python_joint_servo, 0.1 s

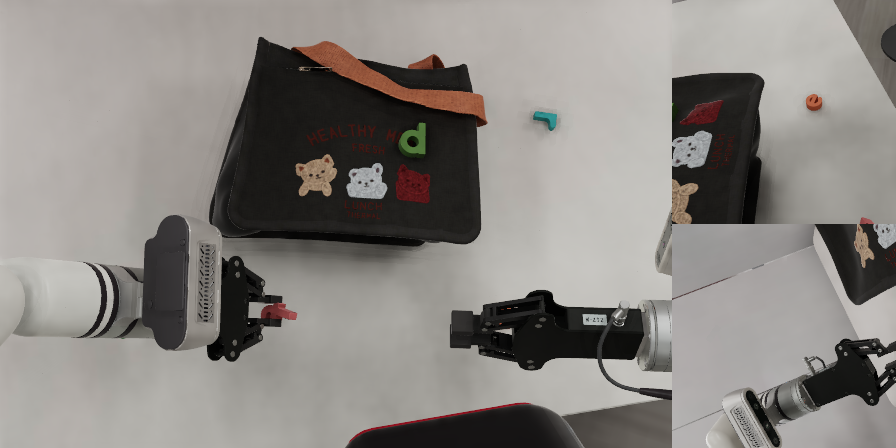R joints -17 109 -90 -90 -67 -89 189, 201 -64 264, 21 97 -8, -34 0 -94, 16. L joints -19 -92 105 95 101 78 -103, 267 97 140, -1 -61 -80, -97 20 -15, 15. Camera 100 59 1038, 26 -4 -97, -17 -99 0
right.servo_j([-0.290, 1.900, -1.563, -1.578, -1.171, -1.557, 3.296])
right.gripper.move(0.016)
left.servo_j([-0.326, -1.614, 1.838, 1.666, 1.759, 1.367, -1.799])
left.gripper.move(0.015)

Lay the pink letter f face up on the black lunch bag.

right.servo_j([-0.290, 1.899, -1.564, -1.578, -1.171, -1.556, 3.295])
right.gripper.move(0.015)
left.servo_j([-0.284, -1.631, 1.789, 1.605, 1.629, 1.355, -1.574])
left.gripper.move(0.000)
